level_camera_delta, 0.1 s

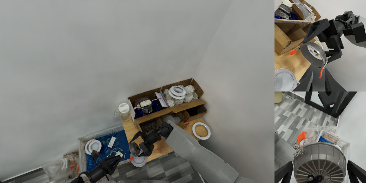R -9 799 161, -76 54 -36, -57 -31 76, 82. L -93 765 108, 81 10 58, 46 -73 -51, 17. Base. Camera 998, 0 83 56, 100 0 0

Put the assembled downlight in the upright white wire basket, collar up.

R503511495508492489478 L493523491492497494511
